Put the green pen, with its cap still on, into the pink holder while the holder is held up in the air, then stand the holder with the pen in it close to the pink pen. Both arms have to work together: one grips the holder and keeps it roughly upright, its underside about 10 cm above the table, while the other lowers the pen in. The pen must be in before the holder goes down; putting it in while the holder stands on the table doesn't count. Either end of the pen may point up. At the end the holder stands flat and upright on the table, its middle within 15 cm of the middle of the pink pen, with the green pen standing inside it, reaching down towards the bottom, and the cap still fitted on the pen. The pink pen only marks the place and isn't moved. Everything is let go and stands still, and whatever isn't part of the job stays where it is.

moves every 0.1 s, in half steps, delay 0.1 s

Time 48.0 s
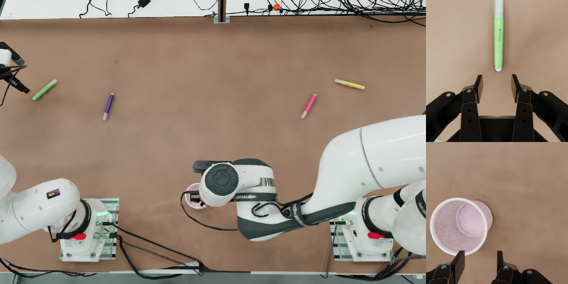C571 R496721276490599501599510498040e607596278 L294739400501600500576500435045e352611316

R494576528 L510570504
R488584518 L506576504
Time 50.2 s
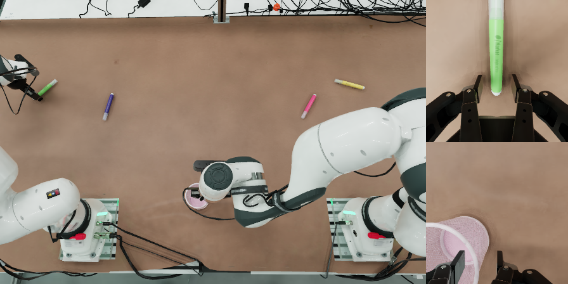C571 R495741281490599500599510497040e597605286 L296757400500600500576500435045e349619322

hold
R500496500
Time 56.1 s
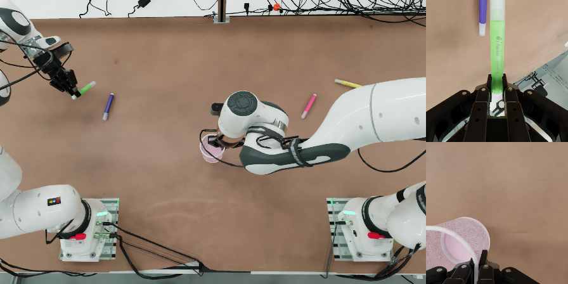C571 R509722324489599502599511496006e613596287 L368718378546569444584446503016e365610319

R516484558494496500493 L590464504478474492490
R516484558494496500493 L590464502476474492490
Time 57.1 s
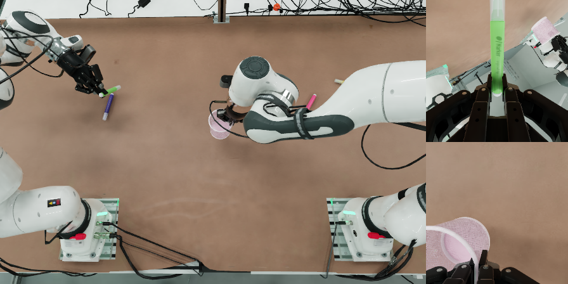C571 R518717347489599504599511496006e617596291 L403704370569540439570443542016e369608318

R504496538492496500493 L592464490474472494490
R498500528492496502493 L592464492474472494490
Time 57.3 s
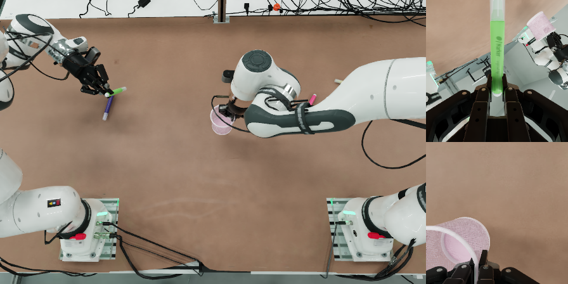C571 R519716350489599504599511495006e617596291 L408701369572535440568444548016e369607317

R494504522490496502493 L592462492474472494490
R492506514490496502493 L592462492474472494490
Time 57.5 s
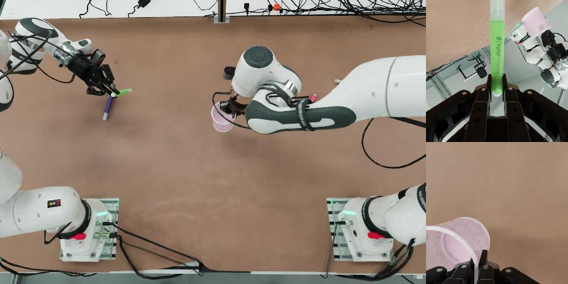C571 R520715352489599504599511495006e617597291 L417698367577528442562446557016e371606316

R490508510490494502493 L592462492474472494490
R488510506490494502493 L592464492474472494490
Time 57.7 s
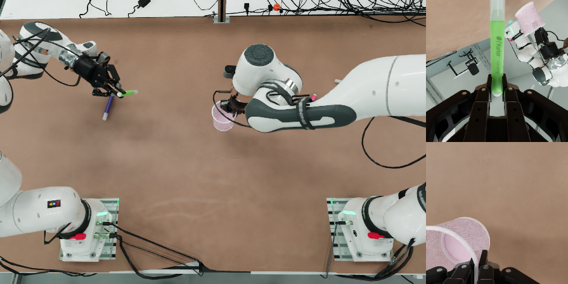C571 R520715353489599504599511495006e617597291 L424695365580521444558448563016e372604314

R488510504490496502493 L592466494474472496490
R488512504490496502493 L592468494474472496490
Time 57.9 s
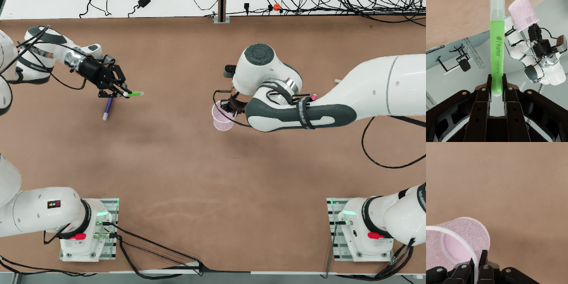C571 R520715353489599504599511496006e617597291 L431691363583515447553451569016e373603312

R488512504492496502493 L592470496474472496490
R488510506492496502493 L566482504482478500490
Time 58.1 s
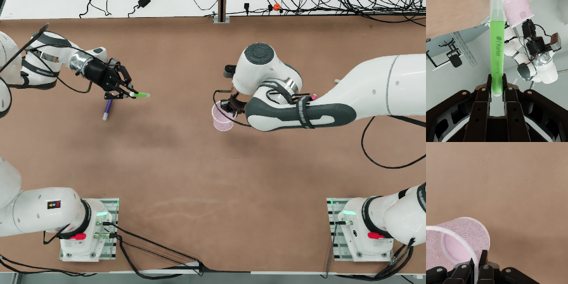C571 R520715353489599503599511496006e617597292 L436689361585510449549453573016e374602311

R488510504494498500493 L566482506482478502490
R490506502 L570478508480474500490
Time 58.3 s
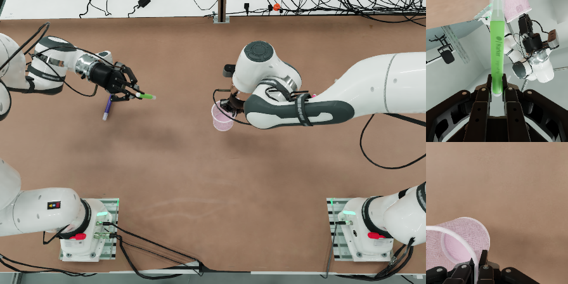C571 R520716354489599501599511497006e617598294 L442687359587505452545457578016e375600309

R492502498 L582472506476472498490
R498498496 L564482508482478502490
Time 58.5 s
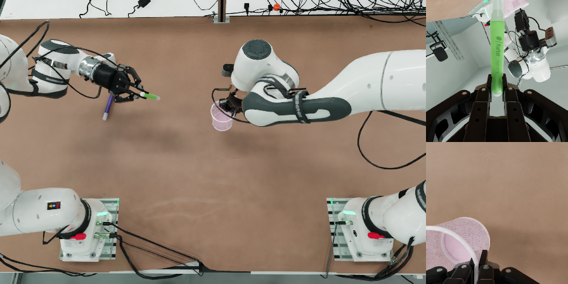C571 R519716354489599500599511496006e616598295 L446685358589501455542459581016e376600308

R502496496 L566482504480478502490
R506496498 L572478508478476502490
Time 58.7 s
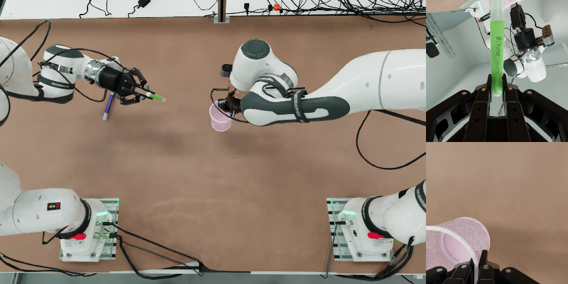C571 R518716354489599499599511497006e616599295 L452683356591497458538463585016e378598306

R506496500 L582472506476472498490
R508496500 L592472502474472498490
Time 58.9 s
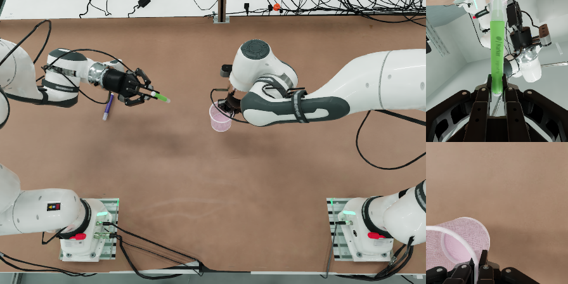C571 R518716354489599499599511497006e616599295 L458680356593492463533467589016e379597304

R508496500 L594472498472474498490
R508496500 L592474500472474500490
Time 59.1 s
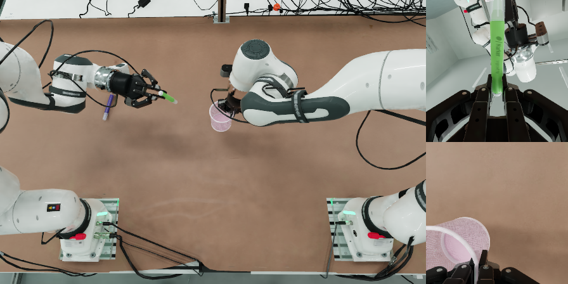C571 R518716354489599499599511497006e616599295 L463678355594488467528471591016e380596302

R506496500 L592480504472474500490
R506496500 L594488508472474498490
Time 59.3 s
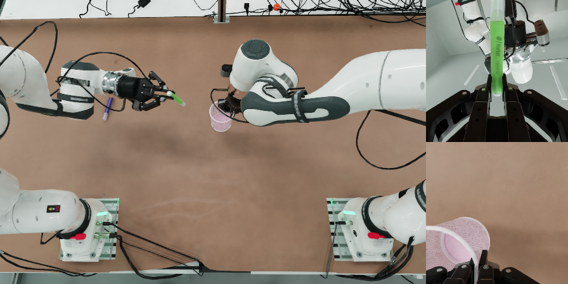C571 R518716354489599499599511497006e616599295 L471676353595484472523476594016e382595300

R506496500 L590492512472474498490
R506498498 L564498516478480500490
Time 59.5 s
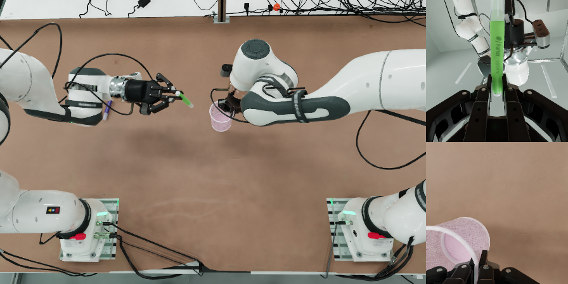C571 R518716354489599499599511497006e616599295 L478675352596480478518482597016e384595299

R506500498 L556504520480484502490
R506502498 L548504526482484502490
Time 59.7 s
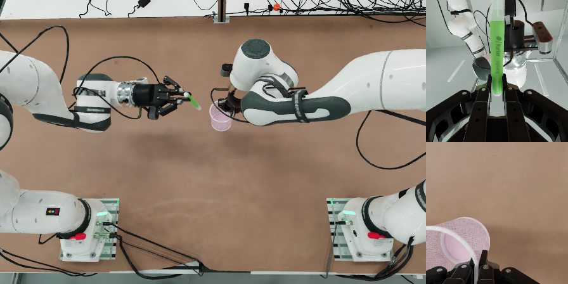C571 R518716354489599499599511497006e616598295 L484675350596477483514487598016e386595298

R504502498 L548504530482484502490
R504502500 L548506528482486502490
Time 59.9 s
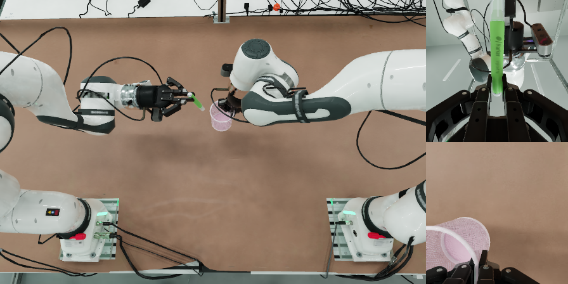C571 R519716354489599499599511497006e616598295 L487674351596476487511490599016e387595298

L544508526484488502490
L538510528486488502490
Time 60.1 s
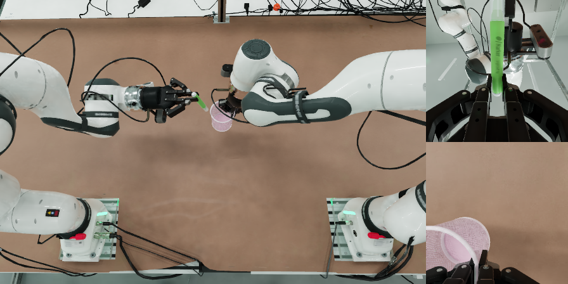C571 R519716353489599499599511497006e616598295 L490674350596475489510492599016e388595297

L532510530486488502490
L530512532486490502490
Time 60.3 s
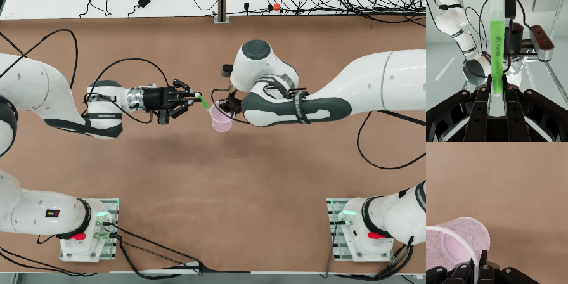C571 R519716353489599499599511497006e616598295 L491674350596475490508493599016e388594297

L530512530486490500490
L530512532486490500490
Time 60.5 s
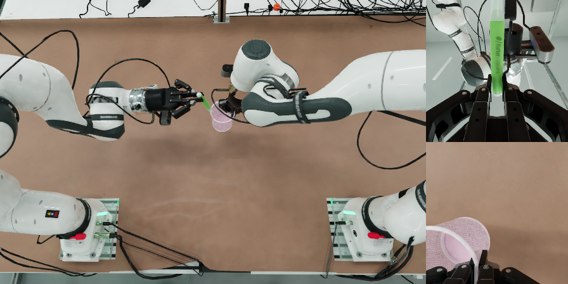C571 R519716353489599499599511497006e616598294 L493674350596474492507494600016e389595297

L528514530486490500490
L524514530488492502490
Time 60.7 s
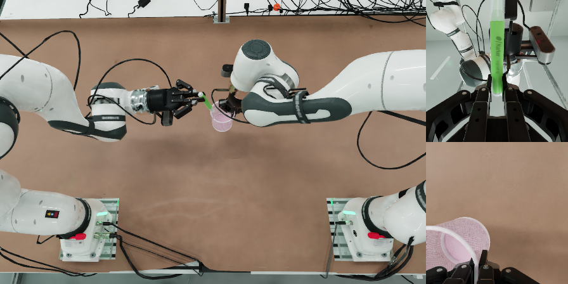C571 R519716353489599499599511497006e616598294 L494674350596474493506495600016e389595297

L518514532490494502490
L514514532490494502490
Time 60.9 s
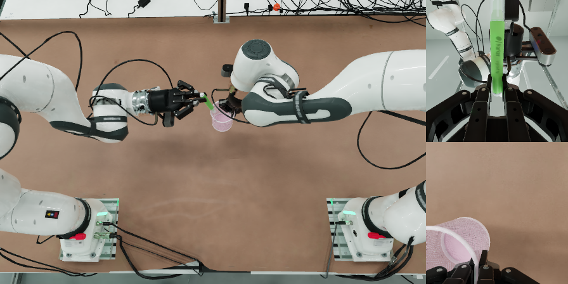C571 R519716353489599500599511497006e616598294 L495674350596474493506496600016e390595297

L514512534492494502490
L514512534492494502490
L514512534492494502490
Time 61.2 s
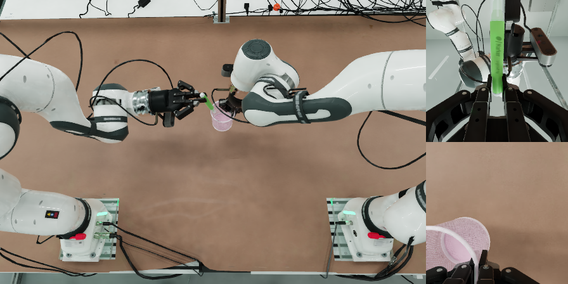C571 R519716354489599500599511497006e616598294 L495674350596474494505497600016e390595297

L514510528492496502490
L512506522
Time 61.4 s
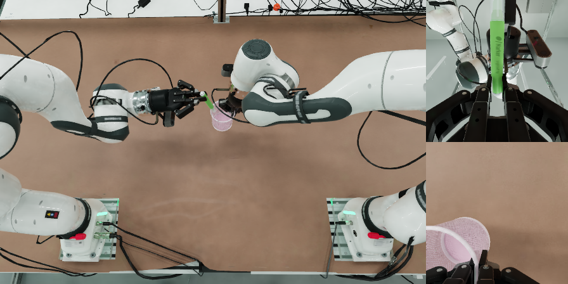C571 R519716354489599500599511497006e616598294 L496676352597474496503499600016e390595298

L510502514
L506500508
